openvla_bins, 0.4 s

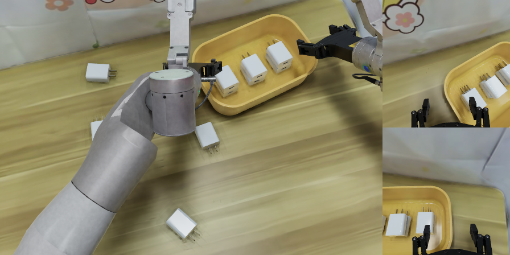R 250 -175 878, -34 -36 87, 89 -41 18, 68. L 4 -118 852, 11 -34 94, 99 -1 -12, 68. Camera 842, 0 -40 -92

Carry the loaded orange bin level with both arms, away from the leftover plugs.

129 129 127 129 127 127 254 128 128 126 128 127 128 255
